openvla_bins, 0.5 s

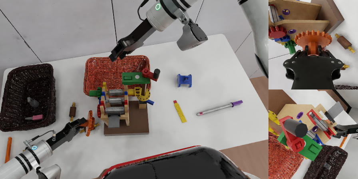R -43 -96 510, -66 46 60, -53 29 -80, 34. L -193 125 669, 57 -41 71, -33 68 66, 25. Camera 792, 0 -45 -89

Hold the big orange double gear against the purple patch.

128 128 128 128 128 128 153 129 113 126 125 166 105 0
